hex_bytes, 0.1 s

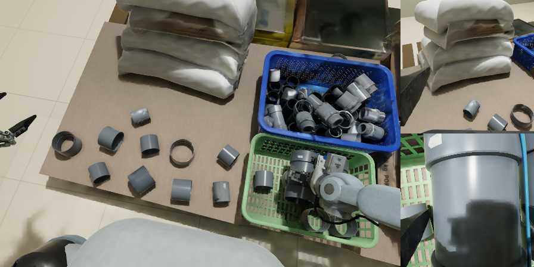R 375 891 183, 10 94 32, 96 -1 -28, 97. L -410 502 269, 54 27 80, 83 -1 -56, 101. Camera 1026, 0 93 37, 100 0 0

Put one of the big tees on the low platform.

8BB7A36A98088077F62A5800800800800800800000
